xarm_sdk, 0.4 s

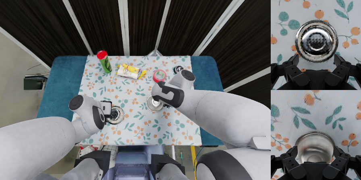R 466 -189 49, -10 17 -98, -89 -46 1, 85. L 343 169 48, 2 -21 -98, -100 -7 0, 85. Camera 231 -9 846, 35 1 -94, 6 -100 2
right.set_servo_cartesian([465.5, -188.7, 48.7, 179.5, 11.0, -62.4])
right.set_gripper_position(849)
left.set_servo_cartesian([342.9, 168.7, 48.4, -179.9, -11.9, -85.9])
left.set_gripper_position(850)

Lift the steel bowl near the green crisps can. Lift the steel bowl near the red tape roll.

right.set_servo_cartesian([466.0, -186.5, 35.6, 179.6, 10.9, -62.4])
left.set_servo_cartesian([343.2, 165.4, 34.6, -179.8, -11.9, -85.9])
